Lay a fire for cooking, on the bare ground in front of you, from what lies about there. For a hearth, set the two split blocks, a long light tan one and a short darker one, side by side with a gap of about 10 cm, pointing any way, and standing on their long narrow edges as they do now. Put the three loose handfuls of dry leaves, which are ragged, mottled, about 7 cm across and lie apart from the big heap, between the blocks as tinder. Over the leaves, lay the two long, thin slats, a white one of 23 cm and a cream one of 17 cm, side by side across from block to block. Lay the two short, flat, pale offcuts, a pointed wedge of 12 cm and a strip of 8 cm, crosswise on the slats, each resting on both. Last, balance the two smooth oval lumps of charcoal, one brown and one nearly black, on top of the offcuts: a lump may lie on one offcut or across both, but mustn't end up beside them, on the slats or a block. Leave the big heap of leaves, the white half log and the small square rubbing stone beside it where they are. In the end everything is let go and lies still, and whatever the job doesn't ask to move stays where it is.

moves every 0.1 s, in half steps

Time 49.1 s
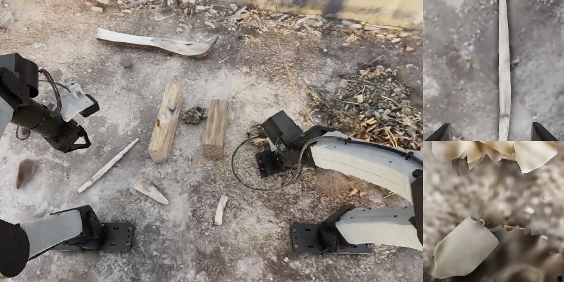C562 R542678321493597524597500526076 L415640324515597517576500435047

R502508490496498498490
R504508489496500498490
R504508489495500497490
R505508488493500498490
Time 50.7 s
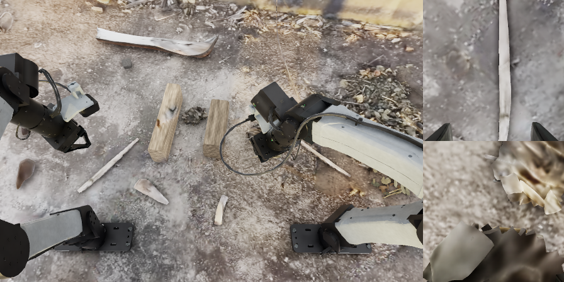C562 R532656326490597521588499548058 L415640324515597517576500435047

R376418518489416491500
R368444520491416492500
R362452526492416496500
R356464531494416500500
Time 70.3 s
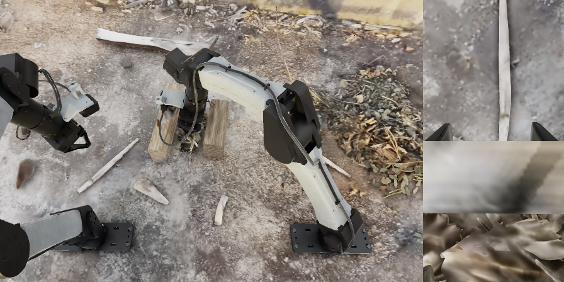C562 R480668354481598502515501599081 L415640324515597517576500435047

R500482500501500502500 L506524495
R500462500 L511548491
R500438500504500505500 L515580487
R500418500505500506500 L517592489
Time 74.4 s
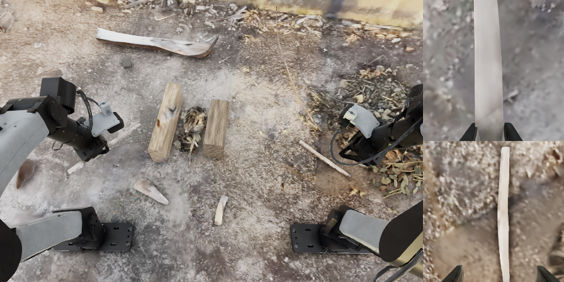C562 R585650320473593523569502573044 L424656327516597518563504423015

L601384535491560502500
L614412542488558502500
L619428551493556501500
L626448561494556500500
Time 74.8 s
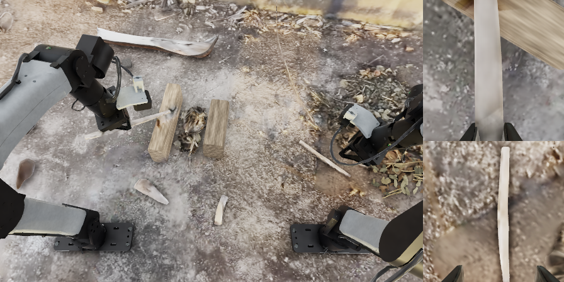C562 R585650320473593523569502573044 L444643337519598508535501406015

L629460566499556498500
L632478569499556496500
L635490569500558494500
L622504564501554492500
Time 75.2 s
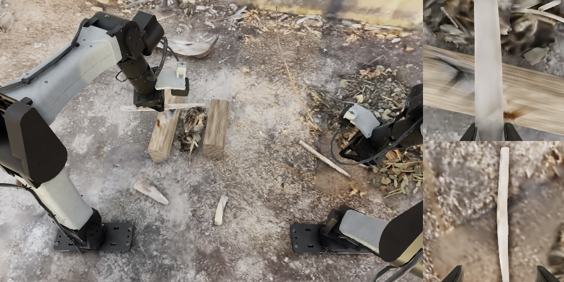C562 R585649320473593523569502573044 L466642351519598501506500400015

L612514555499552490500
L582516535499538490500
L562510524499526490500
L538498507499516490500
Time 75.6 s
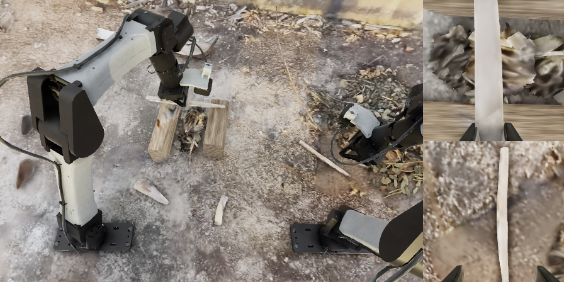C562 R585649320473593524569501573044 L477648357519598497490499401015

L525484505502510490500
L517480501501506492500
L516480500501506492500
L516480500501506492500
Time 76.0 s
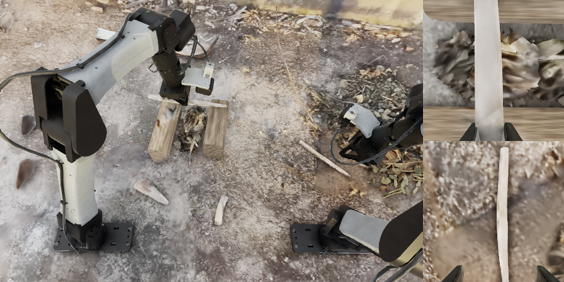C562 R585649320473593524569501573044 L479648358520598497487500401015

L514484498501506492500
L512486498499504493500
L509492498
L504496499
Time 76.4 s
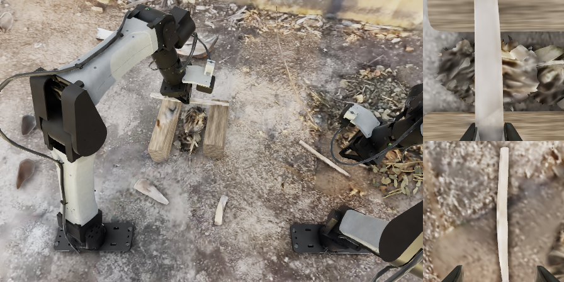C562 R585649320473593524569501573044 L480646358523597497485500401015

hold
hold
hold
hold
L500520494
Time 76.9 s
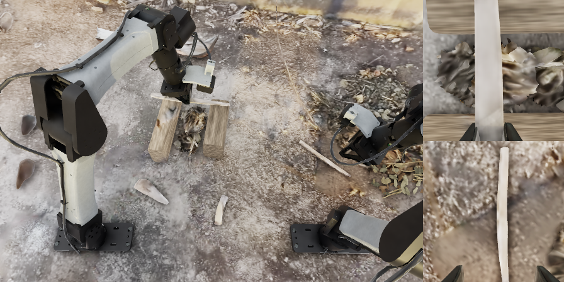C562 R585649320473593524569501573044 L480646358524597496485500401015

L502538490
L501546492
L502534499
L505516509509498495500
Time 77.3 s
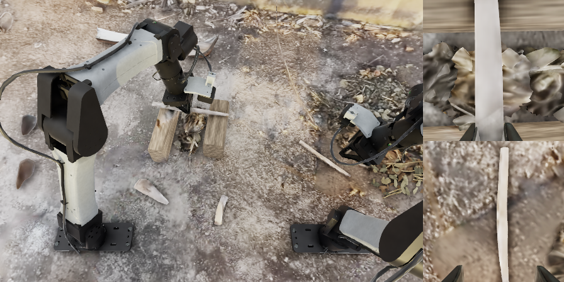C562 R585649320473593524569501573044 L480655355521597492484495401015

L503510510509498495500
L503500510509498495500
L501498507507498496500
L501498507507498496500
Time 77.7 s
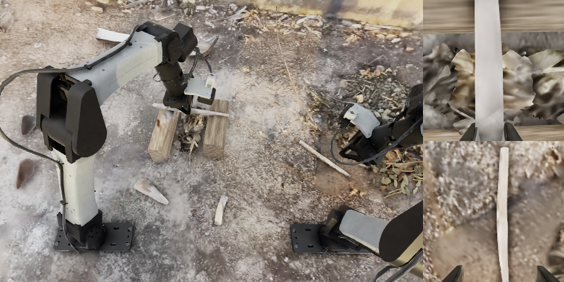C562 R585649320473593524569501573044 L480655355522597493484496401015

L501498507507498496500
L501498507506498498500
L501498507506498498500
L501498507506498498500
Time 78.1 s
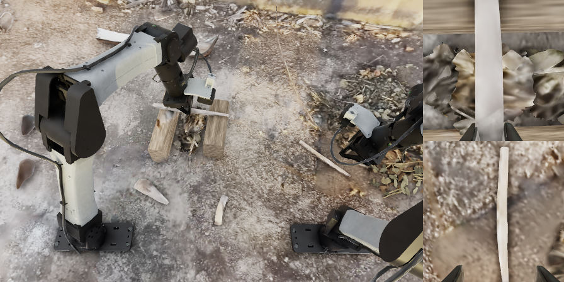C562 R585649320473593523569501573044 L480655355523597494484497401015

L501498507
L501498507
L502498506
L502498506
